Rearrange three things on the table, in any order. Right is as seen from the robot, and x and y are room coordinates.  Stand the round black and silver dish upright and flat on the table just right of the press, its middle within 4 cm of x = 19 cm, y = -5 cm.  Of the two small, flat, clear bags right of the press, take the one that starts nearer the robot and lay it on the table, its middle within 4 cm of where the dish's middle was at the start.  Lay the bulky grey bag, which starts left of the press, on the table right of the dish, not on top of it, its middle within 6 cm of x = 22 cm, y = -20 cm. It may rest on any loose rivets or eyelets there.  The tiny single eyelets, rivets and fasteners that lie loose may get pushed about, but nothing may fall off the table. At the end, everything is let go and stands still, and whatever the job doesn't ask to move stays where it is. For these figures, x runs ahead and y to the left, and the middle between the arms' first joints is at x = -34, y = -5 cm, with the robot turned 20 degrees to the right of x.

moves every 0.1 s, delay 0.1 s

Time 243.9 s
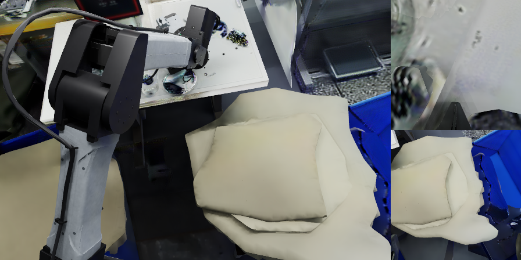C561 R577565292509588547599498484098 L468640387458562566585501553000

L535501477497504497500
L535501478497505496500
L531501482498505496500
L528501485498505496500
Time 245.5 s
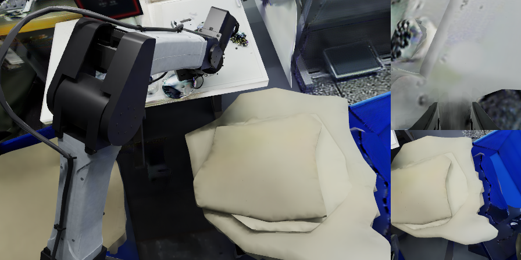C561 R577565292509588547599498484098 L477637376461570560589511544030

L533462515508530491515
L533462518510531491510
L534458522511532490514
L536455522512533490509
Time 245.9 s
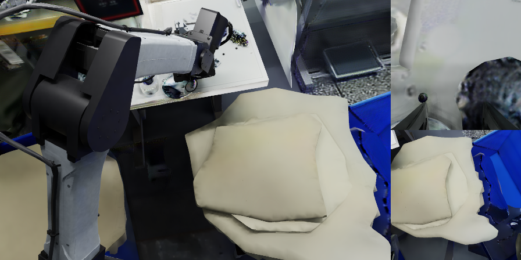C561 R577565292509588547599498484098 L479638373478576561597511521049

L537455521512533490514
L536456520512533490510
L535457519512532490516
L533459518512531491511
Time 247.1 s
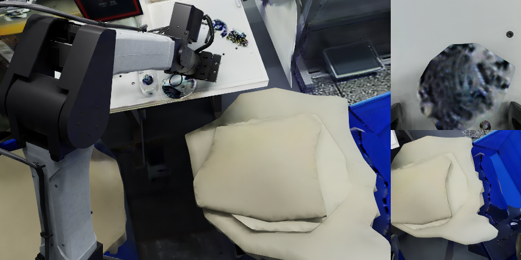C561 R577565292509588547599498484098 L486639375514582556596502473091

L518471521512505495500
L518470521512504495500
L518470521512504494500
L518469522512504494500
L517471521512504494500
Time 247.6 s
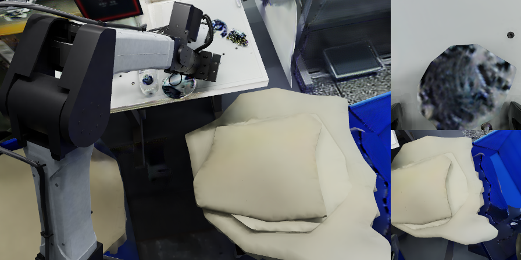C561 R577565292509588547599498484098 L486639375515582556596502472091

L513476517511503495500
L509482512508502497500
L506487507506501498500
L504490504504500499500
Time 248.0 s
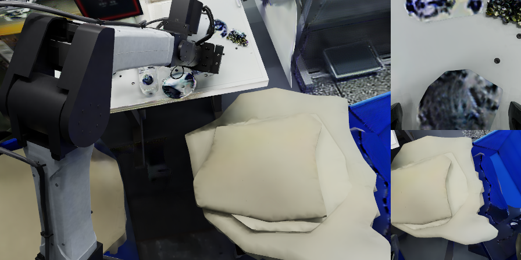C561 R577565292509588547599498484098 L489635380519577561595500470091

L503492503
L502494501
L500496500
L499496500
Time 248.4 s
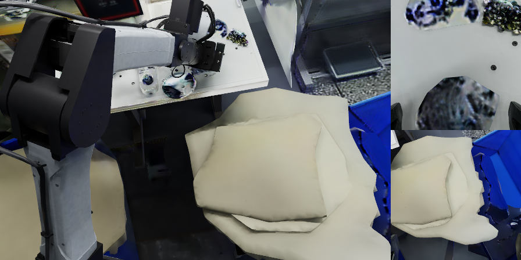C561 R577565292509588547599498484098 L490634381520575563595500470091

L499496500
L499496500
L499496500
L500496500
L500497500
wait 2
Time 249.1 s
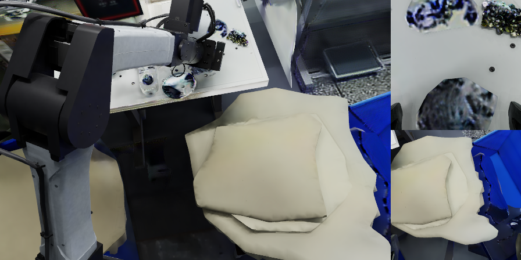C561 R577565292509588547599498484098 L490633381520575563595500470091

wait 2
L499503498
L498505497499501500500
L497512495499502500505
L496516493499502500505
L496518493
L496518494
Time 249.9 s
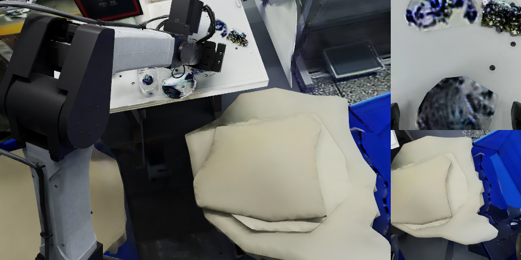C561 R577565292509588547599498484098 L490634380520575563595500469095

L497516497
L497518497
L496521495
L496522495498502500500
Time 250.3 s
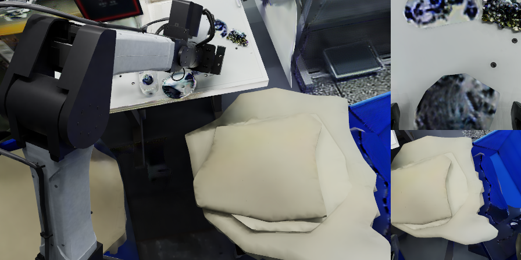C561 R577565292509588547599498484098 L490635380520574564595501469095

L496524495498502500500
L497525496497502500500
L498525495497502501500
L497526494496502501500
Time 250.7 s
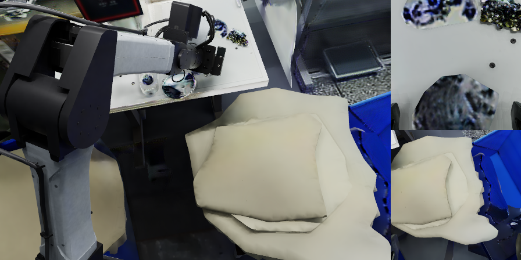C561 R577565292509588547599498484098 L490635380521573565595500468095

L497526494496501501500
L496527493496501501500
L496527493495501501500
L495528493495501502500
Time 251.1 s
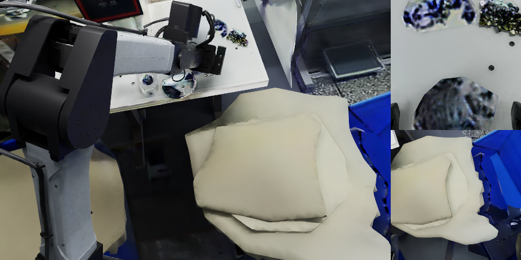C561 R577565292509588547599498484098 L490635380522572566595500468095

L496525493495501502500
L496520495496501501500
L497509498
L498504499
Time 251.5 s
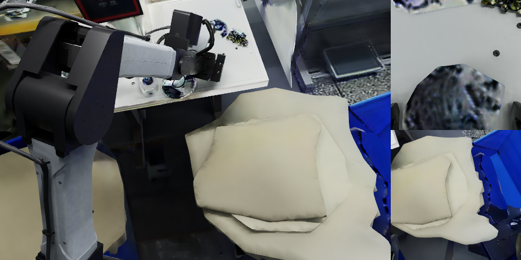C561 R577565292509588547599498484098 L490640379522574563594500467095

L499505498
L499504498
L499504498
L499504498
L499504498
L499504498
L499504498
L499504498
L499504498
L499504498
L499504498
L499504498
L499504498
L499504498499500501495
L499504498499500501495
L500503497499500501495
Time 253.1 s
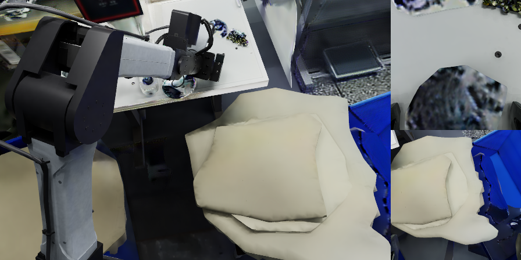C561 R577565292509588547599498484098 L489640379522574564594500467092

L501503497499500501495
L500503497498500501495
L500504496498500501495
L500503496498500501495
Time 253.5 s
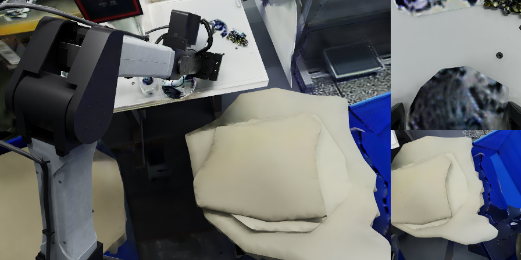C561 R577565292509588547599498484098 L489640380522574564594500467086

L500503496498500501495
L500503497498500501495
L499503497498500501495
L499503497498500501495
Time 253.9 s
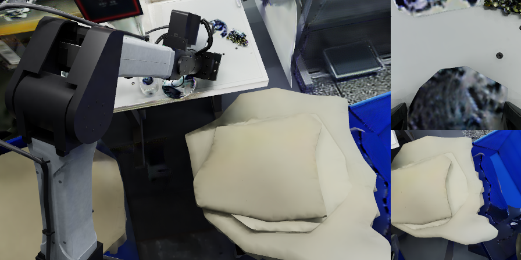C561 R577565292509588547599498484098 L489640380522573564594500467081

L499503497498500501495
L500503497498497501508
L500503498498494501500
L500503500498487501500
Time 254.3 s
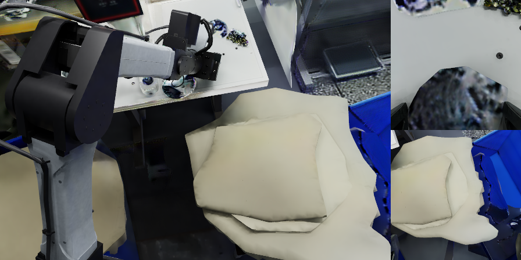C561 R577565292509588547599498484098 L489640380522573564594500467080

L500503501498480500500
L501503502498475500500
L501503502498472500500
L500503502498470500500
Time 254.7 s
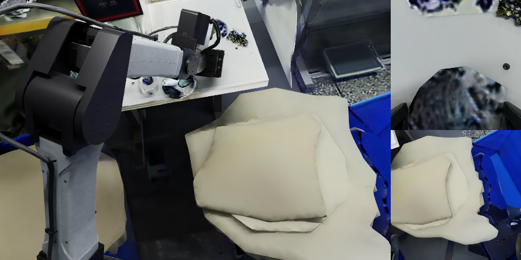C561 R577565292509588547599498484098 L490640381512573567598500483080

L499502502498469500500
L498502501498470501500
L498503500498471500500
L497503497498476500500
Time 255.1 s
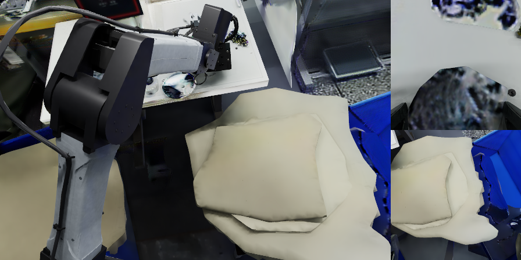C561 R577565292509588547599498484098 L491640383493573568600500510080

L496503496498481500500
L496503494498488500500
L497502494498492500500
L498502493498495500515
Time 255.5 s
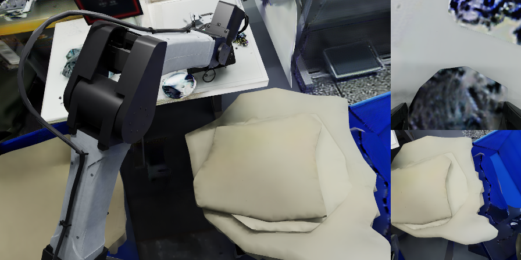C561 R577565292509588547599498484098 L491640384483573566597500525080

L499502494498496500515
L499502495498497500509
L497501497
L498501497
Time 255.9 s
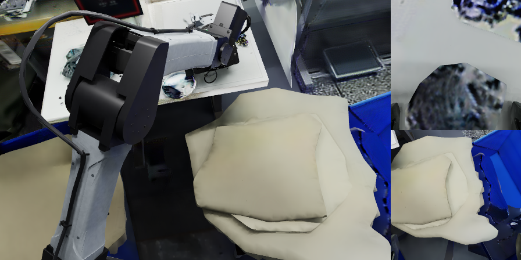C561 R577565292509588547599498484098 L491640383481573565596500528095

L499501498
L499500498499501500500
L499500499498504500500
L499498500497510500500
L500496500497516500500
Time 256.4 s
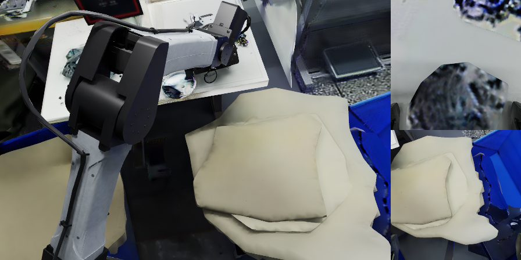C561 R577565292509588547599498484098 L491640382481573565596500528095

L500496500496523500500
L501496500495527500500
L502498501495528500500
L503500501495528501500
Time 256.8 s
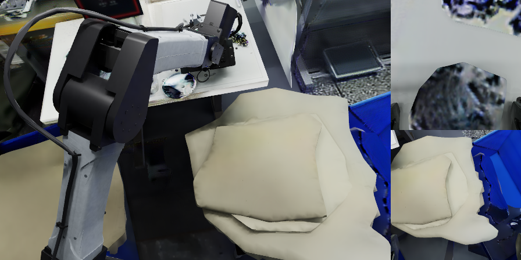C561 R577565292509588547599498484098 L491640383491576565599500513095

L504501499496524501500
L505502497497520501500
L505502495497514501500
L505502493498511501500
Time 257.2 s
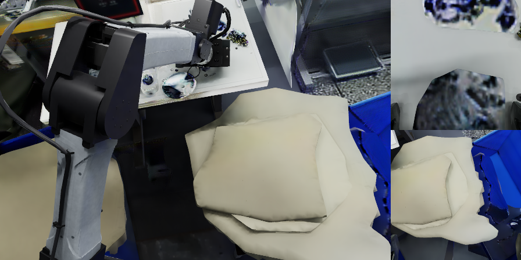C561 R577565292509588547599498484098 L490640385502577564600500496095

L505502492498508501500
L504502492498507501500
L503502492497507501500
L502502493497506501500
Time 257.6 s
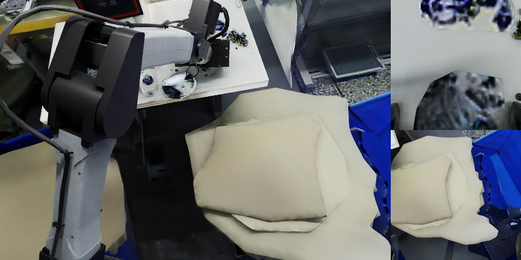C561 R577565292509588547599498484098 L490640386504577564600500494095

L503502492497506501500
L503502492497506501500
L503502492497506501495
L503502492497506501495
L503502492497506501495
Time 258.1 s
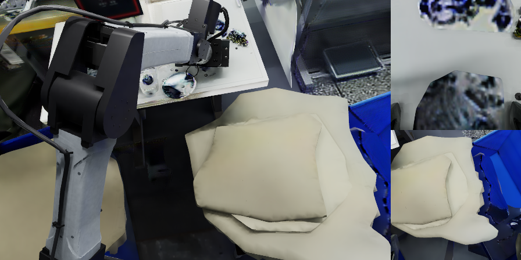C561 R577565292509588547599498484098 L490640386504577564600500493092

L502502492497505501495
L502502493498505501495
L501502493498504501495
L500502493498503501495
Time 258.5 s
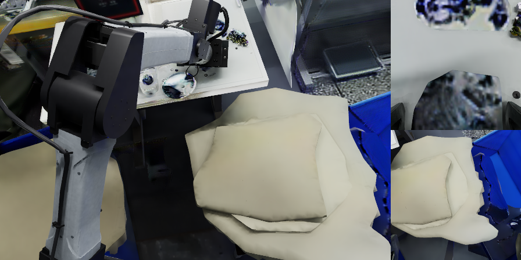C561 R577565292509588547599498484098 L491640386506577563600500491085

L500502493498503501495
L500502493498503501495
L499502493498503501495
L499502494498502501495
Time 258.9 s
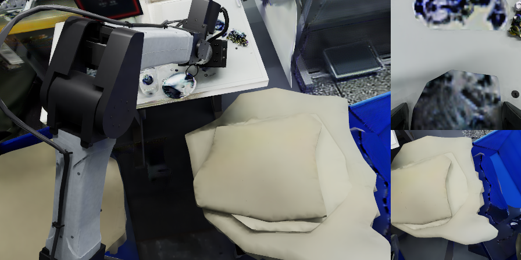C561 R577565292509588547599498484098 L491640386506577563599500490079

L499502494498502501495
L500502494498502500495
L499502494498502501495
L499502494498502501495
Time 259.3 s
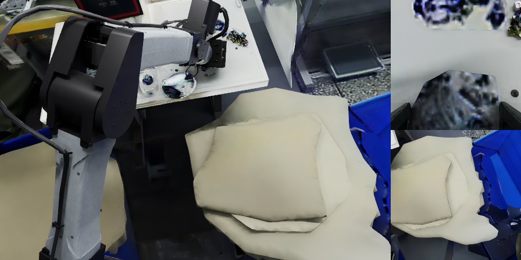C561 R577565292509588547599498484098 L491640386506577563599500490074

L500502494497502501495
L500500495499502500508
L500498497
L502491499502502500500
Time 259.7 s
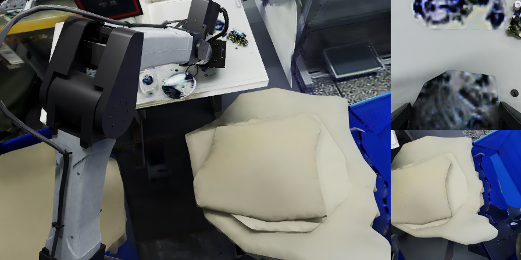C561 R577565292509588547599498484098 L491640386507577563599500489073

L504484502505502499500
L510474503506502499500
L514464505507501499500
L520455505506501499500
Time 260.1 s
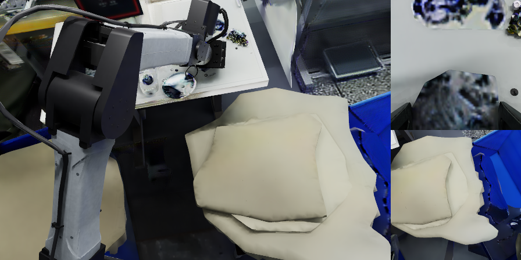C561 R577565292509588547599498484098 L491640385507577564599500489073

L525445505506501499500
L526443507507501499500
L522441513511500497500
L515442520514498495500
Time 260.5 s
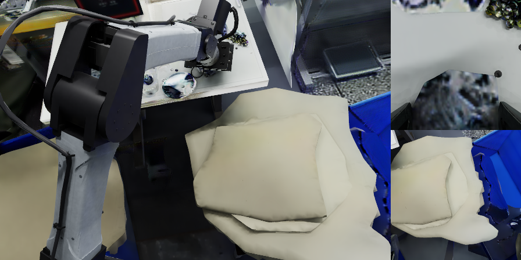C561 R577565292509588547599498484098 L496640380506582557599503485073

L509443525516497494500
L508443528517497494500
L509442528517497494500
L508443528517497494500
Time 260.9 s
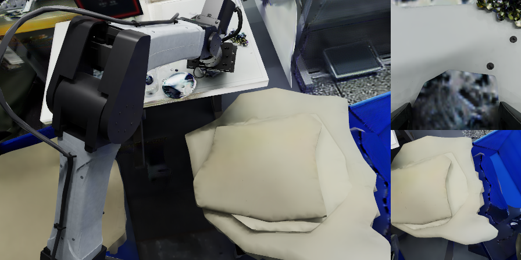C561 R577565292509588547599498484098 L497639379506584555599503485074

L509443529518497494500
L508446527517497494500
L507453523515498495500
L506464518512498495500
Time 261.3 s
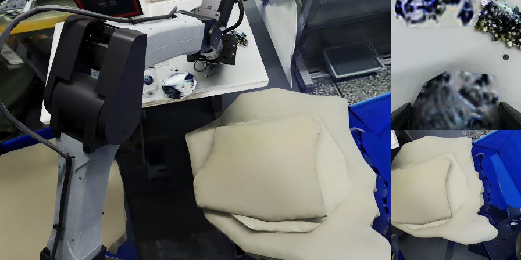C561 R577565292509588547599498484098 L498633382506580560599503486074

L505479512508499497500
L503495505504500499500
L501505500
L501508498
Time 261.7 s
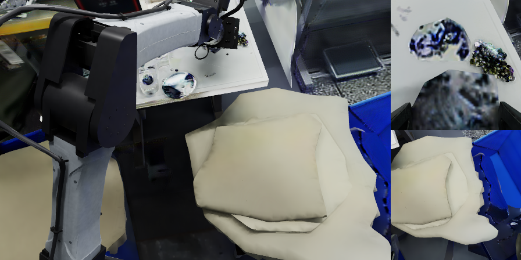C561 R577565292509588547599498484098 L499624387508573568599500488074

L500509497
L500509496
L500510496
L500510496
L500508497
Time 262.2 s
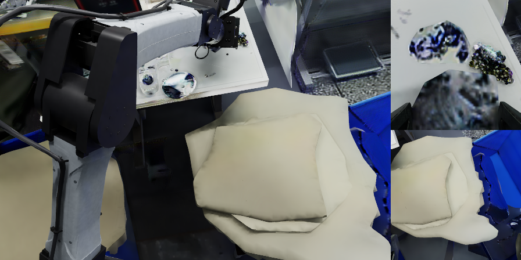C561 R577565292509588547599498484098 L499624387508573568599500488074

L500507498
L500505499
L500505499
L499505499
L499505499
L500505499
L500505499
L498505491
L496504484498499500500
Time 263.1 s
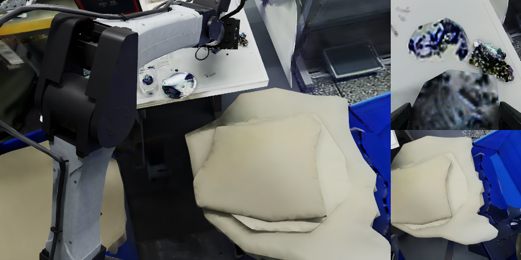C561 R577565292509588547599498484098 L499624386508573568599501488074

L494502471
L494486465
L496469468505498496500
L498459473509497494500
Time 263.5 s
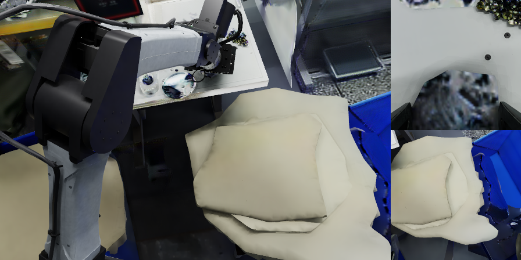C561 R577565292509588547599498484098 L496635373505580559599505486074

L497460475509496494500
L493470469507495495500
L495476479506495496500
L493479478505495496500
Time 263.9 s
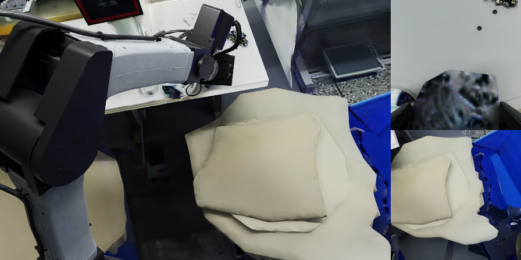C561 R577565292509588547599498484098 L494630362506579561599503486074

L491478476506495496500
L488479469505495496500
L484477468505495496500
L481477471505495496500
